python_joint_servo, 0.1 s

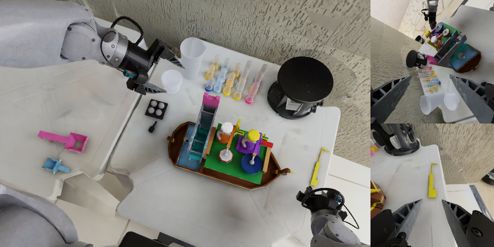R joints -33 -21 -34 -99 96 -25 -31, 364 -351 39, 70 -8 -71, -11 -99 0, 40. L joints -49 -40 79 -101 -23 -37 -10, 441 172 324, 27 -70 -67, -61 41 -67, 82. Camera 100 12 897, 37 13 -92, 34 -94 0
right.servo_j([-0.579, -0.369, -0.587, -1.723, 1.670, -0.433, -0.536])
right.gripper.move(0.040)
left.servo_j([-0.850, -0.699, 1.387, -1.760, -0.408, -0.637, -0.169])
left.gripper.move(0.082)

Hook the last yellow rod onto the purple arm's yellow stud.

right.gripper.move(0.039)
left.servo_j([-0.867, -0.706, 1.431, -1.748, -0.576, -0.594, -0.244])
left.gripper.move(0.083)
